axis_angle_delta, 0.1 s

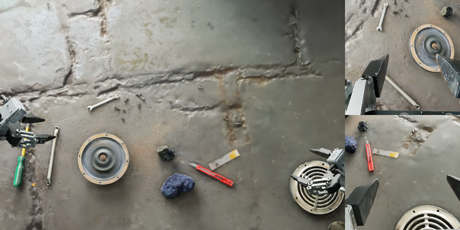R 328 -314 139, 33 65 -68, 81 -57 -15, 86. L 357 327 170, 21 -61 -76, -72 -63 30, 60. Camera 136 -5 1332, 24 2 -97, 8 -100 0

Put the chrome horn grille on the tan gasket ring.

right position: -3.9 -6.7 -6.1; rotation: -1.00 -0.02 0.00 12.5; gripper: 8.7
left position: 0.0 0.0 0.0; rotation: -0.79 -0.46 -0.40 0.1; gripper: 6.0
